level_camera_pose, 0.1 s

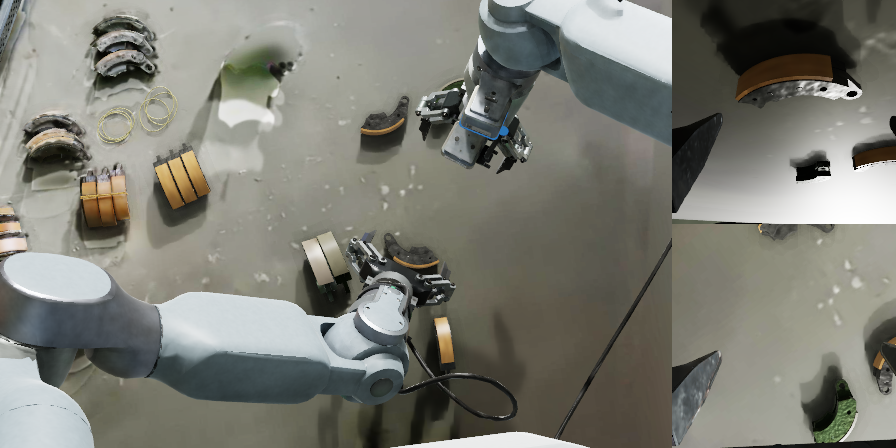R 161 1208 297, -11 97 -23, -91 0 42, 101. L 100 1297 190, 24 81 53, -91 -1 42, 101. Camera 1331, 0 99 17, 100 0 0
R540802324489597477409500542101 L525824297524581553409499542101

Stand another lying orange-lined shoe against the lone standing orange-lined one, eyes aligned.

L526826298524581553409500542101
